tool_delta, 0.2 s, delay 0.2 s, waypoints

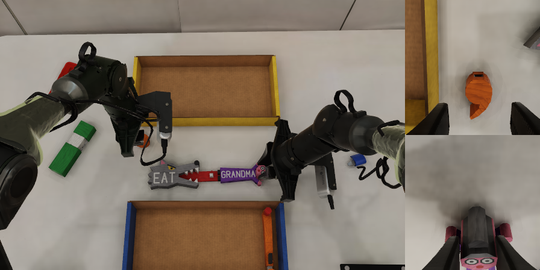R 114 824 276, -43 90 0, -1 -1 -100, 24. L -153 790 353, 9 100 1, 5 1 -100, 45. Camera 857, -2 92 40, 100 2 0

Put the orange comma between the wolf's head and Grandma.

R500500500501501500476 L499500530500500497499
